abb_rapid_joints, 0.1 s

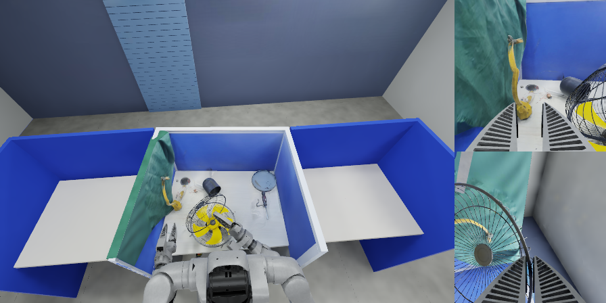R joints -110 -22 -11 -120 -84 34 -36, 316 58 348, 56 74 38, -17 -36 92, 10. L joints 156 11 -20 -149 -23 -4 0, 302 332 245, 94 3 -34, 3 -100 -1, 39. Camera -115 -13 1421, 63 -1 -77, -5 -100 -3
T_ROB_R: MoveAbsJ [-109.7,-22.4,-10.7,-119.8,-83.9,34.2,-36.3], vmax, fine, tool0;
T_ROB_R: g_MoveTo 9.6;
T_ROB_L: MoveAbsJ [155.5,10.7,-20.4,-149.2,-23.0,-4.0,0.4], vmax, fine, tool0;
T_ROB_L: g_MoveTo 39.1;

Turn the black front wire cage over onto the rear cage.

T_ROB_R: MoveAbsJ [-109.3,-22.4,-10.9,-118.7,-84.5,34.2,-37.0], vmax, fine, tool0;
T_ROB_R: g_MoveTo 0.0;
T_ROB_L: g_MoveTo 40.3;
